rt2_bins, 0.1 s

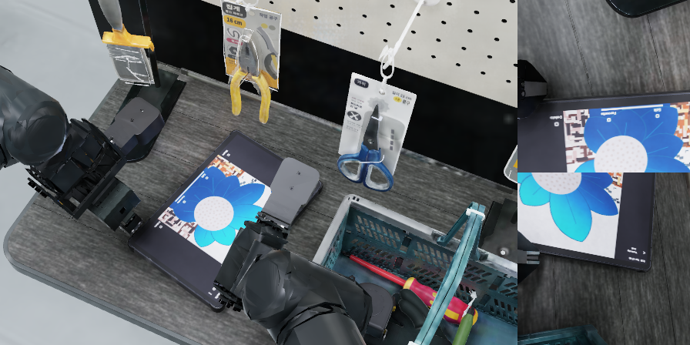R 521 40 29, 44 12 -89, 1 -99 -12, 0. L 488 244 19, 19 -14 -97, -23 -97 9, 0. Camera 121 -151 943, 48 25 -84, 45 -89 0

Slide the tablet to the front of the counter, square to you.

0 127 128 125 125 130 137 255 128 128 128 128 128 128 255
